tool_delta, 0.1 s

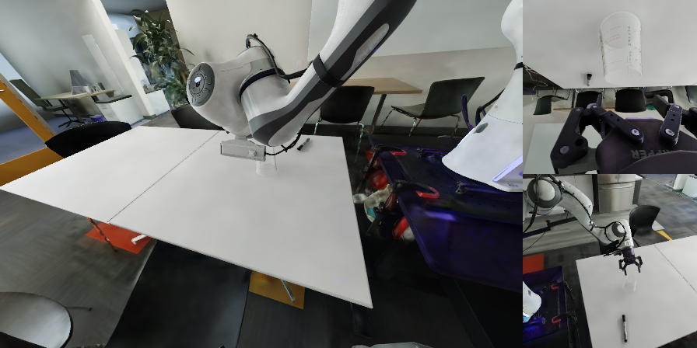R -17 252 549, 26 64 73, -94 -2 35, 88. Camera 404, -5 61 79, 100 8 0

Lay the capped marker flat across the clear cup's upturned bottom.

R476468525507532504500
